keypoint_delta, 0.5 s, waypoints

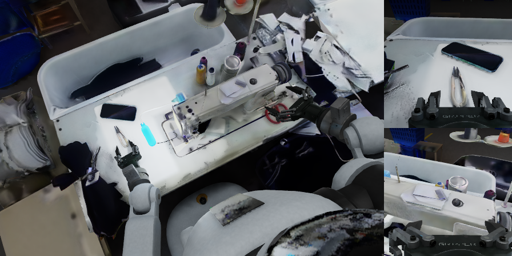R 279 754 346, -55 55 63, 74 -4 67, 102. L -285 992 239, -44 49 75, 86 0 51, 52. Camera 1015, 0 95 30, 100 0 0

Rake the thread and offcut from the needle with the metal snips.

L500520501498500498505500503
